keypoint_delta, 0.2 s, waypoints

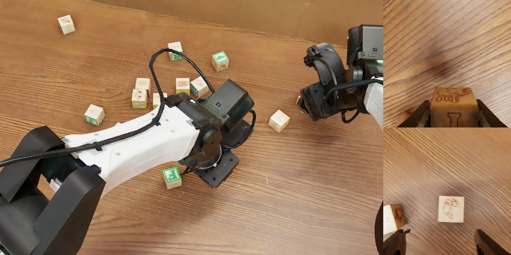R 254 746 500, -21 87 45, 89 -2 45, 59. L 41 758 350, 17 97 17, 73 0 -69, 30. Camera 819, 0 87 50, 100 0 0

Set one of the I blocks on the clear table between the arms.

R509504506496492512490497504 L500500500492501508508500492
